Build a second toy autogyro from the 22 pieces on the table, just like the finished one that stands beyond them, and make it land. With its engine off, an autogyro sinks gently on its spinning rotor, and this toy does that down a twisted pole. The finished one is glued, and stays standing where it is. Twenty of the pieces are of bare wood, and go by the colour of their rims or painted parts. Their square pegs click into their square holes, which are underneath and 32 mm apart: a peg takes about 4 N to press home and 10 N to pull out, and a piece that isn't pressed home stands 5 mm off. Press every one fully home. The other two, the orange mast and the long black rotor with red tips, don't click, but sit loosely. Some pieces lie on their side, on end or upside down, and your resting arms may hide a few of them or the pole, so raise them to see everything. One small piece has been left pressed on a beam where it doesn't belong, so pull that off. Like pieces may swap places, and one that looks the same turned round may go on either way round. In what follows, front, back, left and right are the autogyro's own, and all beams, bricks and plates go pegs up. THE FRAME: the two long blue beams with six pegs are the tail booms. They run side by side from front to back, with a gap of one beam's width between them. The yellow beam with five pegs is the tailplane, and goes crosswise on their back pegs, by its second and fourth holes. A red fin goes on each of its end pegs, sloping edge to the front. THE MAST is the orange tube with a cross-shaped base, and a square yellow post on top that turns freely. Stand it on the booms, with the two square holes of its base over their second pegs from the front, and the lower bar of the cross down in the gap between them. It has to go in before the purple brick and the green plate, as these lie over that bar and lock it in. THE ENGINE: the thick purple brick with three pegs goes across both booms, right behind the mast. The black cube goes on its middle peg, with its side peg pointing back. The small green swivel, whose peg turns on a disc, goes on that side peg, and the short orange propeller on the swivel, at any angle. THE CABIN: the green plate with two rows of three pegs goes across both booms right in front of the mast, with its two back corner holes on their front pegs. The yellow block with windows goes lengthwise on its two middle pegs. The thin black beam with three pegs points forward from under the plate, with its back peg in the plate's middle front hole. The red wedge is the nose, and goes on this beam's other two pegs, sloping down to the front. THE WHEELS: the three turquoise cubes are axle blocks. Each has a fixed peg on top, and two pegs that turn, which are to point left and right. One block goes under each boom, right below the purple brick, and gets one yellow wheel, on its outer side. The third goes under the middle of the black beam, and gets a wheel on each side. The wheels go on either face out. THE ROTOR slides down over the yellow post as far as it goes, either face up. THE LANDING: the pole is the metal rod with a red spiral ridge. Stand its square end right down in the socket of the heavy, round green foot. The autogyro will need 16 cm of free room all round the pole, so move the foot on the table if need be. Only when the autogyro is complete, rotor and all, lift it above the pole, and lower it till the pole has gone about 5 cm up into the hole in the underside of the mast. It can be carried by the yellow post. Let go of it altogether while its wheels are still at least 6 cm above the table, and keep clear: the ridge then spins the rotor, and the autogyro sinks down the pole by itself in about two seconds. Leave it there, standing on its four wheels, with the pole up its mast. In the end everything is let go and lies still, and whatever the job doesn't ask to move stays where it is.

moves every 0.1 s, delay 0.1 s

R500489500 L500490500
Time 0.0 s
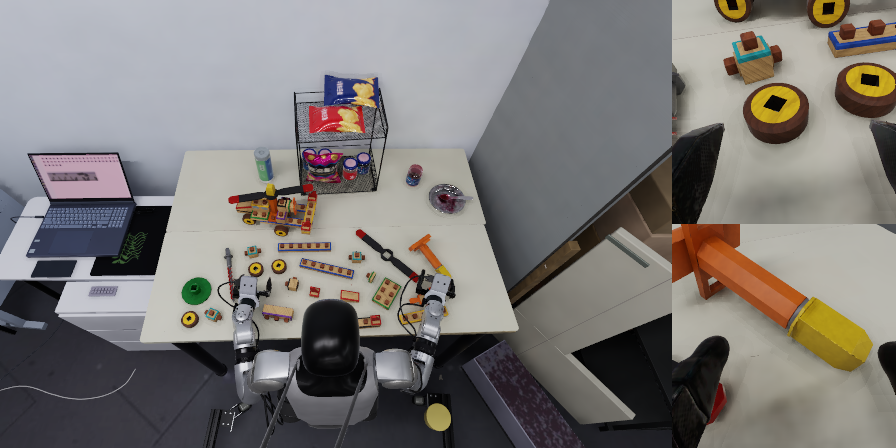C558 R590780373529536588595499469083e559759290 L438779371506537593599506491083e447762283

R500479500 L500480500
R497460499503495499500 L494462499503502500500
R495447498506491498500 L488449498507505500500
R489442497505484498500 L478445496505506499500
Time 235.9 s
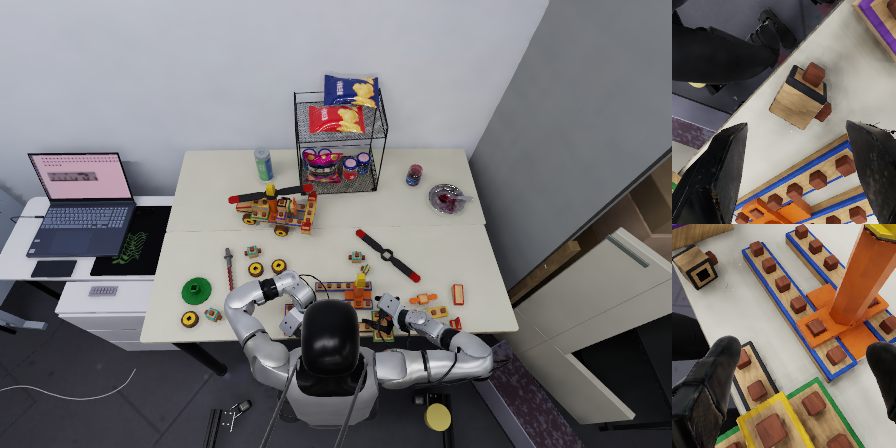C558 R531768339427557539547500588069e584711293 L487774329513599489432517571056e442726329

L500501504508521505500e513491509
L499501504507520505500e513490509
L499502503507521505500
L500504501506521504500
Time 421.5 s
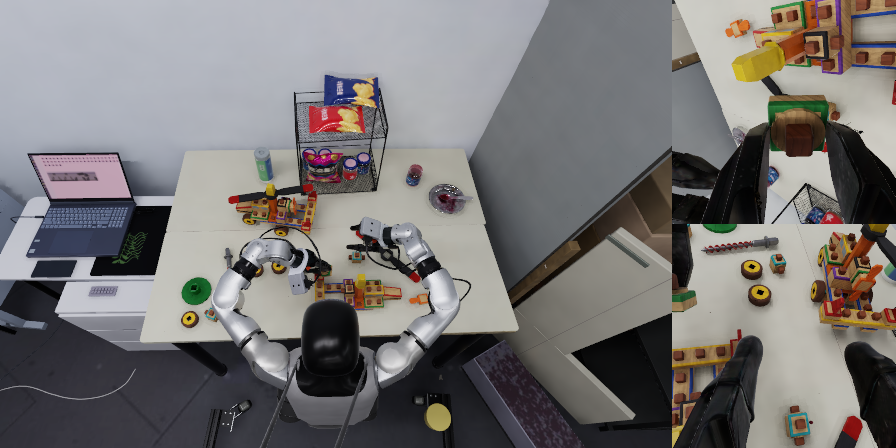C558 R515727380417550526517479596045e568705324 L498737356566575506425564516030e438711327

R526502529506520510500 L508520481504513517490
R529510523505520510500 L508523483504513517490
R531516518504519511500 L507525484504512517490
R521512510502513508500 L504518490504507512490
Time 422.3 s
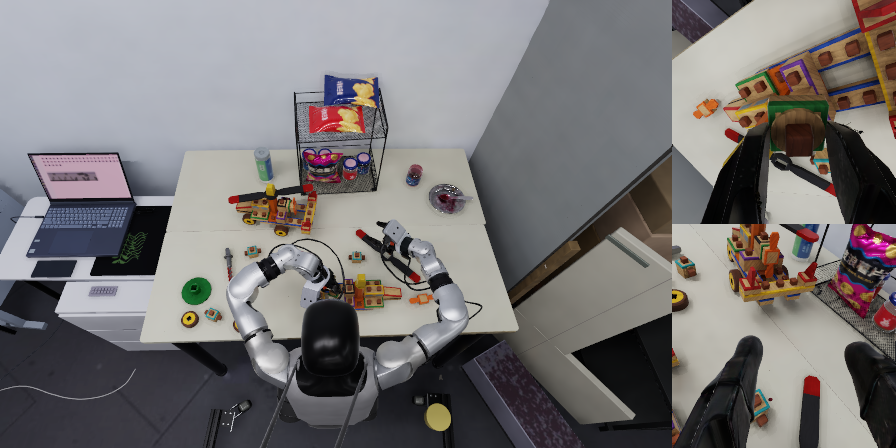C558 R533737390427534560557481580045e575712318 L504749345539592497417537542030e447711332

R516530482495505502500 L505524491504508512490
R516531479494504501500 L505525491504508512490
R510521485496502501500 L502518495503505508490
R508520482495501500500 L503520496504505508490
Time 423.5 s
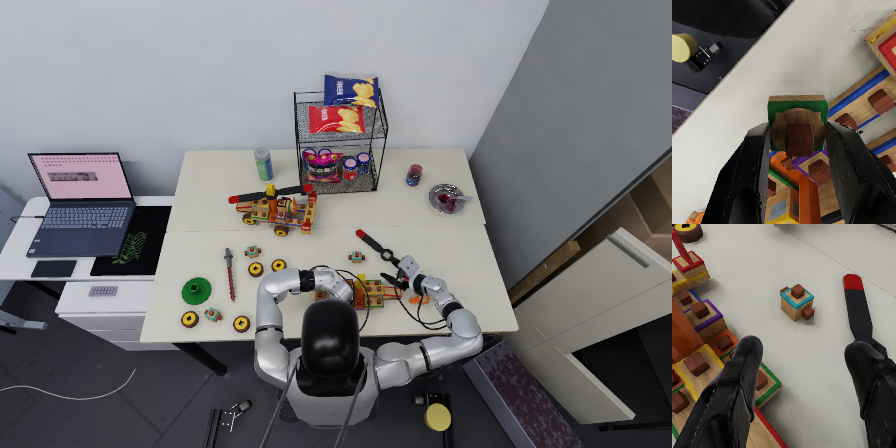C558 R545761370432547557563498578045e582714305 L511773335508600499426506566030e465719337

R502508492 L499523500502501504490
R502506495 L500521500502501503490
R502506495 L499518501502501502490
R503506495 L499516501
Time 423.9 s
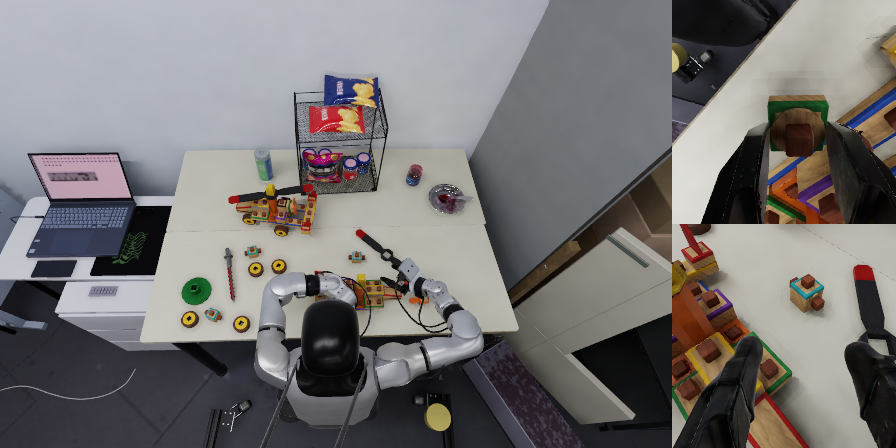C558 R545763368431548555562499579045e582714305 L511780335504600501427502568030e468723337

R503506495 L499514500501501502490
R502505497 L499512500
R501503498 L499511499
R501502499 L499512499501501502490
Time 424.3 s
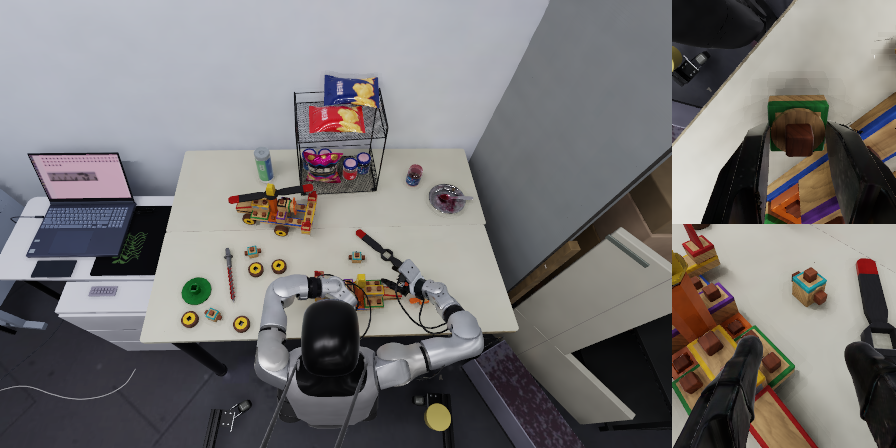C558 R546764367431549554562500579045e582714305 L512784335502600501427501568030e469725336

L499511499
L499508500
L498505500
L499504500
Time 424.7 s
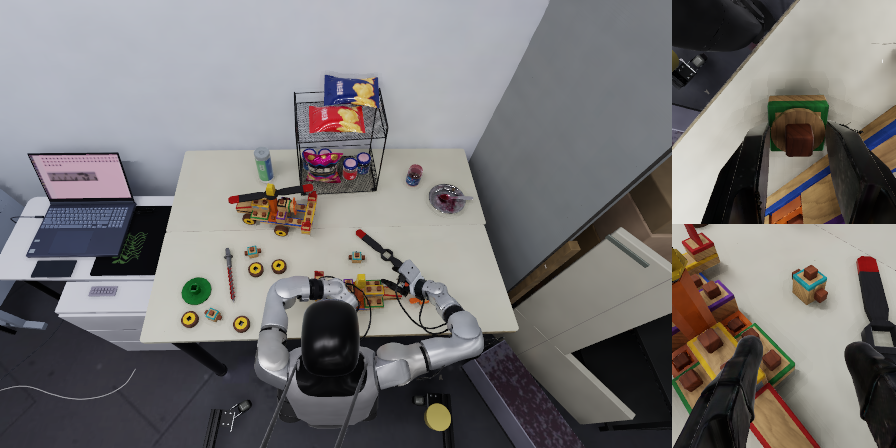C558 R546764367431549554562500579045e582714305 L512786335501600502427500569030e470727336

L499503499
L498503499
L498503499
L499503500
hold
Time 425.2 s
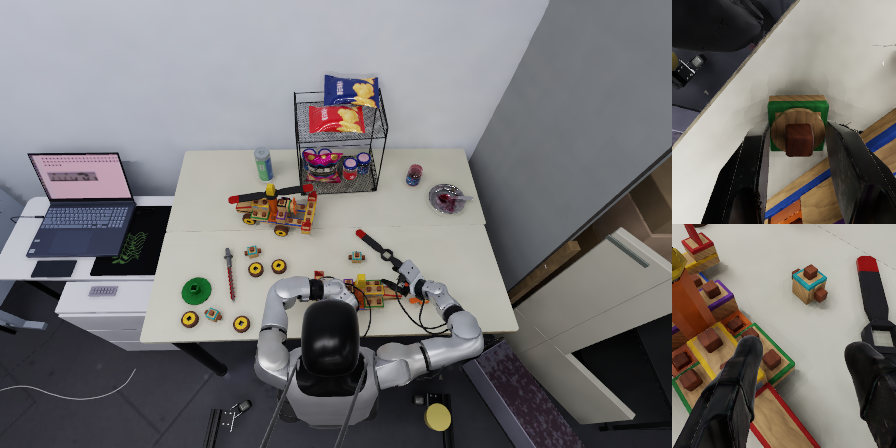C558 R546764367432549554562500579045e582714304 L512787335501600502427499569030e470727336

hold
hold
R500487493503494497500 L500501499500500500516
R500474487506487494500 L500501499500500500516
R498467483509482491500 L500490499500500500513
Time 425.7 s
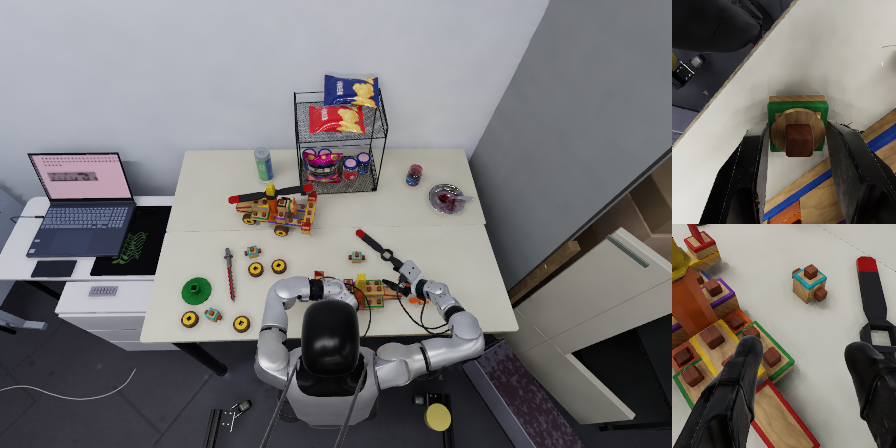C558 R547762365431550552559497580045e582712303 L511787335501600502427499569037e470727336

R496468483509481490500 L500479500
R498475485508483489500 L499466500500503497500
R499479487506486489500 L498460501501506495500
R499483489505488490500 L497458501501508493500
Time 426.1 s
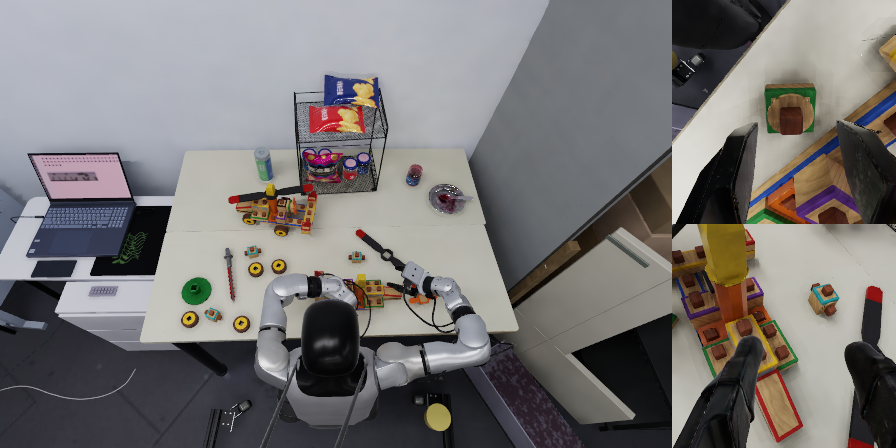C558 R547752360428554543540483590045e583706299 L511780335502600504428499570044e468723336

R500485490505489490500 L495458500502510492500
R501487491504489490500 L491458501504510490500
R502487492504490490500 L491460500505511490500
R503488492504490488500 L486463498506511489500
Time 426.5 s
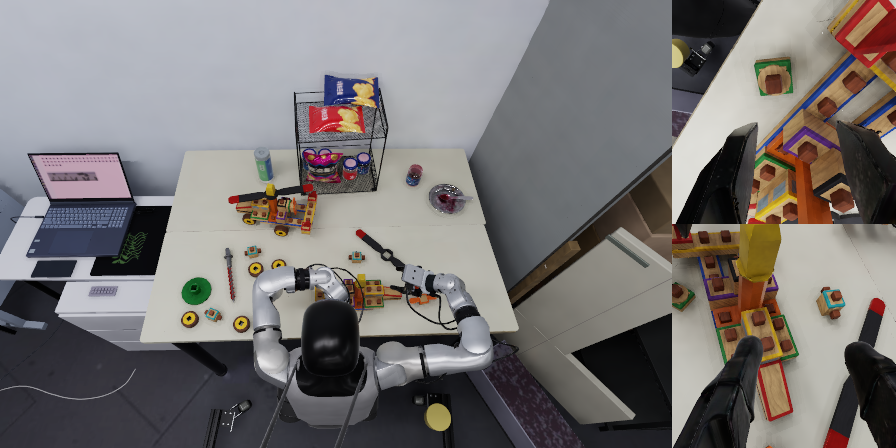C558 R548747356429561536525474593045e582703296 L507766337511599507435501576044e460715336

R504489492504490487500 L482464497507511489500
R503490493503491488500 L481468497507510490500
R504492494503492488500 L477477494507508492500
R504493494503492488500 L470485493507506493500
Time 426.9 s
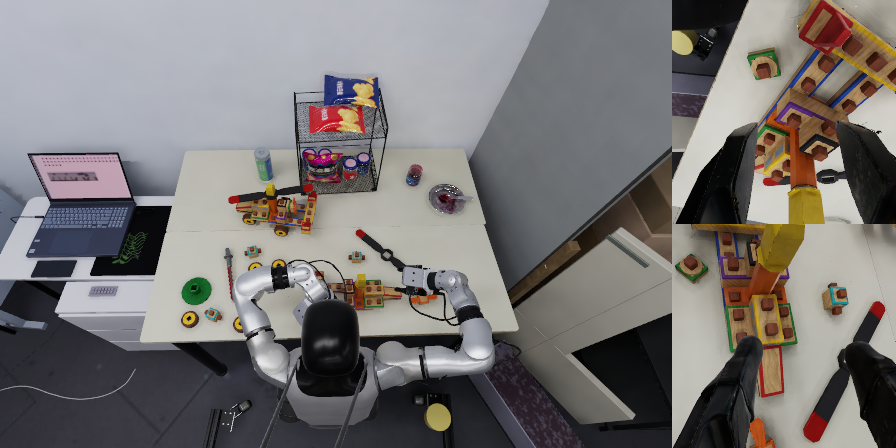C558 R550743353435569531510467594045e582701294 L500756337523596513444502583044e448710332

R505493494502492488500 L465490492507504494500
R505494494502492487500 L466499490505503498500
R506495495502493487500 L467508489503500501500
R506496495502493486500 L467514489501499504500
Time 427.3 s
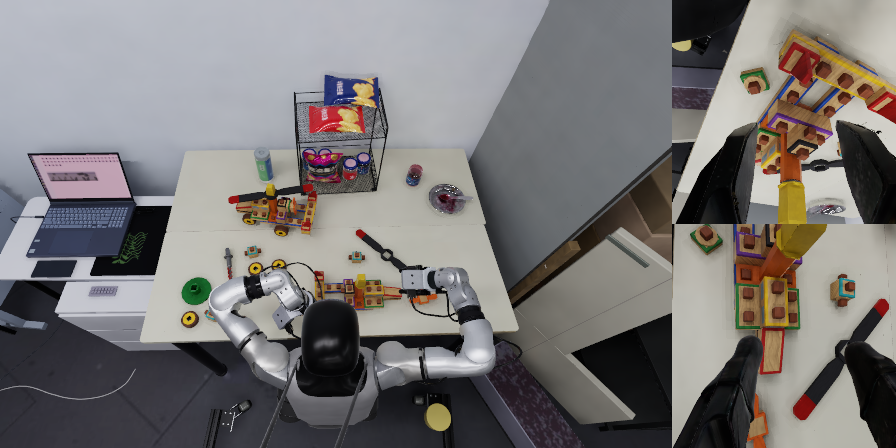C558 R552741351443578527495464593045e582700293 L487754334528594517446501584044e435711324

R506497496501493486500 L469519489499497506500
R507498496500494486500 L471523489497495507500
R507498496500494486500 L472526489496494507500
R507500497500494486500 L473528489495493508500
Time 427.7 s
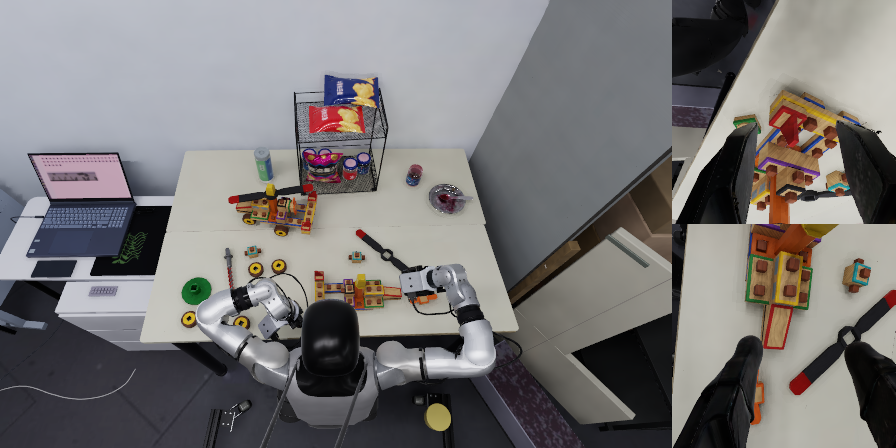C558 R554740349455586523482466592045e581699292 L476761329521597515442500581044e428715317

R507501497499494486500 L474529489494492509500
R507502498499494486500 L475531489493492509500
R508504498499495486500 L476533489493491509500
R509505499499496485500 L477534489493490509500
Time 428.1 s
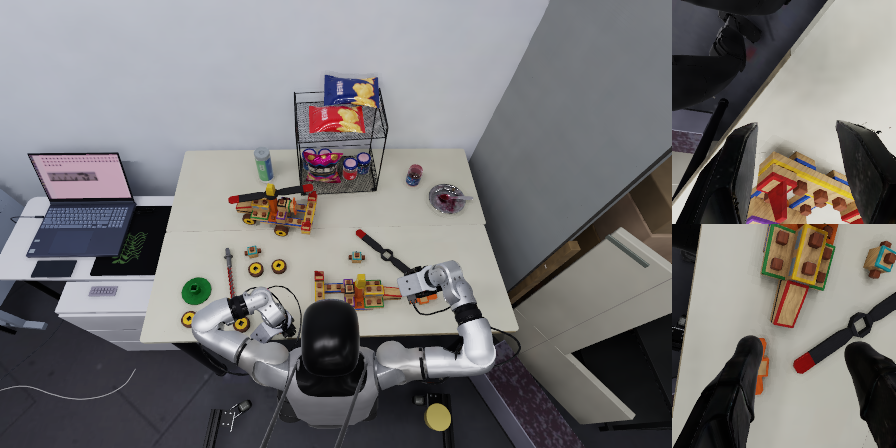C558 R557741348468593519469471591045e581699293 L468772324511599508435501576044e426719312

R510506499498496485500 L478534489493490509500
R513512500497497483500 L485522494496493506500
R517517500497499480500 L492510498498497504500
R520526503497501480500 L497502500
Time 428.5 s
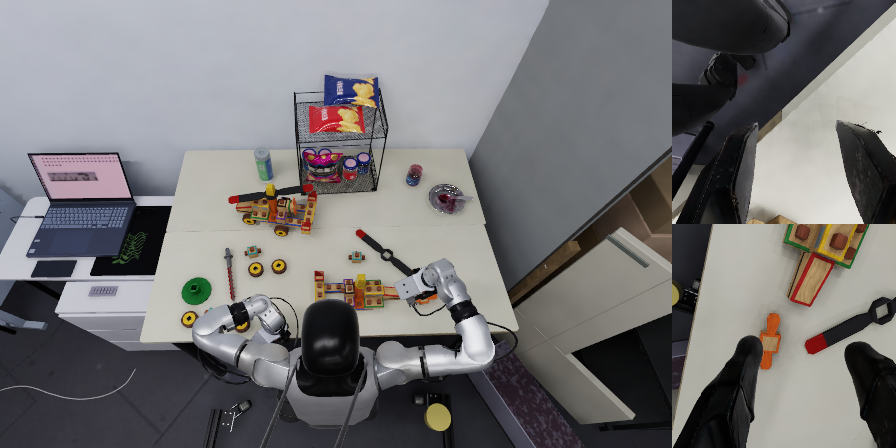C558 R561744347485598515460481590045e581700296 L462782321502600502428500570044e425724310

R522533505496504481500 L498501499
R519530506497504485500 L498500498
R518530508499506488500 L499500498
R517533509500507490500 L499500498
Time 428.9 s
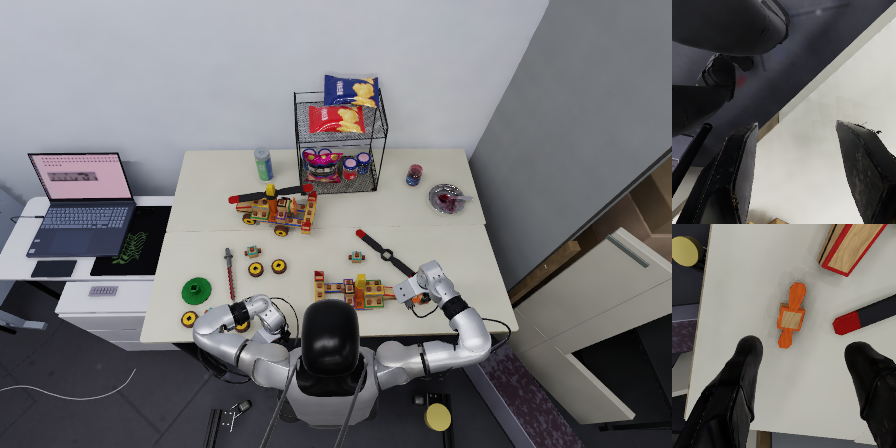C558 R567755348506599510460493591045e582703300 L462782321501600502428500569044e425724310

R517534510500508491500
R514524509500506493500
R512519508501506494500
R509518507501506495500
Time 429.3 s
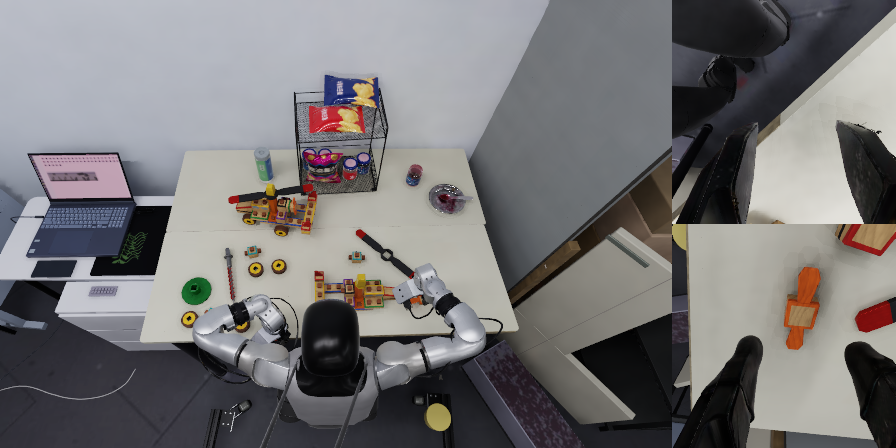C558 R572765351516598508466498594045e581708305 L462782321501600501428500569044e425724310

R508517507501506496500
R507514506501505497500
R507511505501504497500
R505509505500503497500
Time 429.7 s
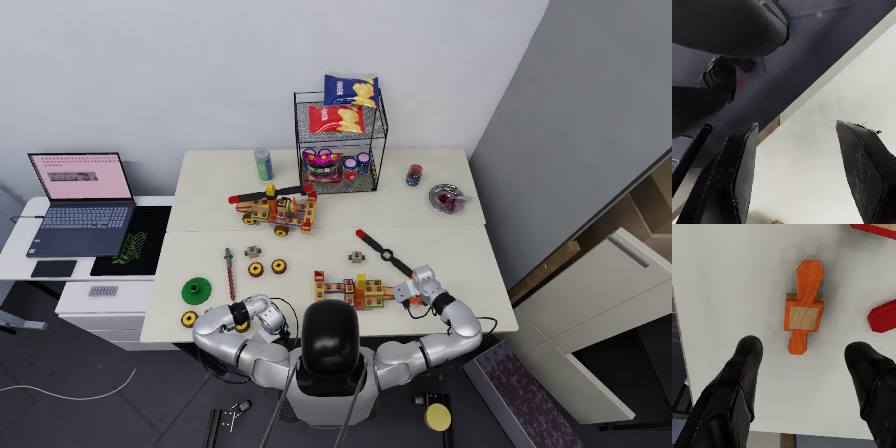C558 R574771352520598506472500596045e581711308 L462782321501600501428500569044e425724310

R504507505501503498500
R504507504501503498500
R504507504501503498500
R503507504500502498500
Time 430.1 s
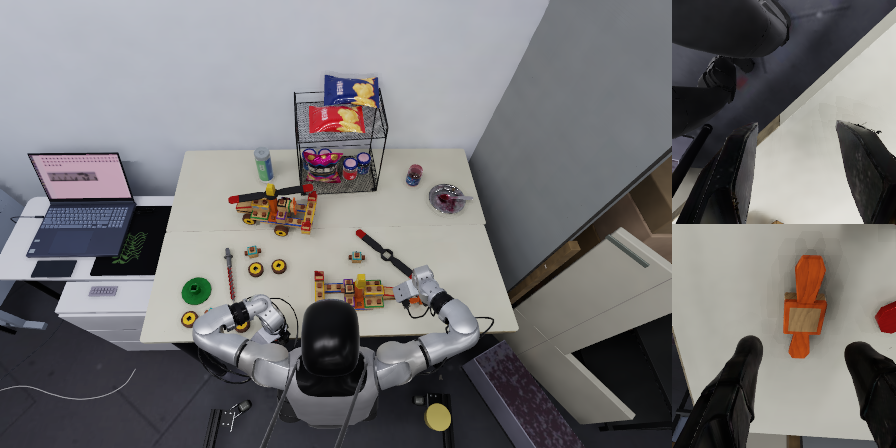C558 R575774353522597505475500597045e580713310 L462782321501600501428500569044e425724310

R503504503
R502502502
R500500502
R500500502
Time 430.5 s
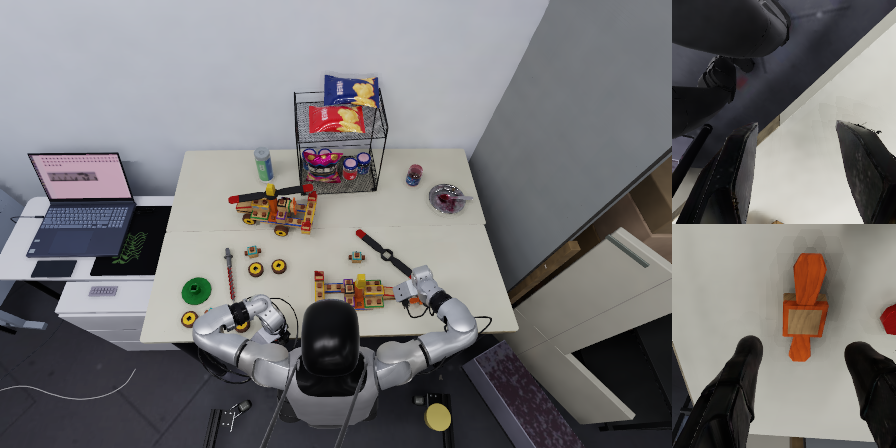C558 R576776353524597504476501597045e580714311 L462782321501600501428500569044e425724310

R500500502
R500500502
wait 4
R501506502501501500500
R503512503
